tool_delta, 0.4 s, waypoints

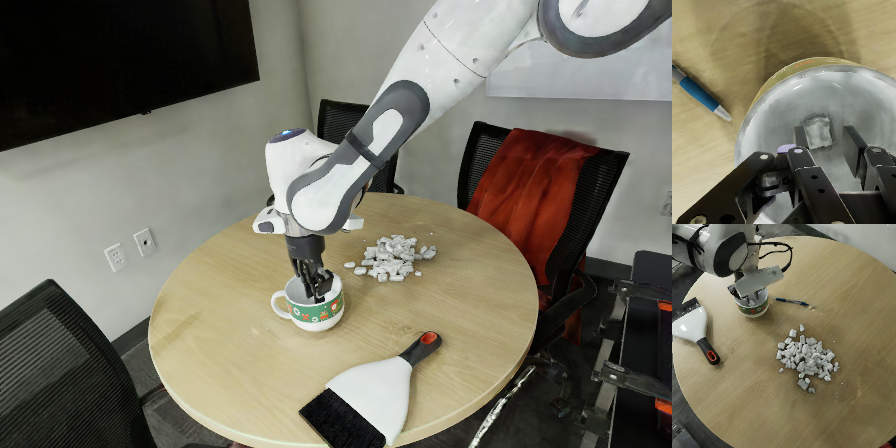R -100 517 639, 1 100 1, 57 0 -82, 31. Camera 581, -5 48 87, 99 11 0

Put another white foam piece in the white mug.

R542482426499499523508
